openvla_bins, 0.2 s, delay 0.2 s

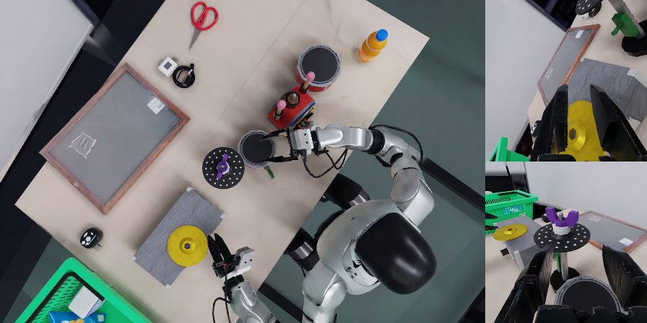R 58 -31 997, -98 18 8, -18 -98 10, 50. L -75 199 1017, -45 -83 33, 65 -5 76, 20. Camera 1194, 0 -10 -100

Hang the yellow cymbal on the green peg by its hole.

128 128 128 128 128 128 157 123 151 150 114 83 107 65
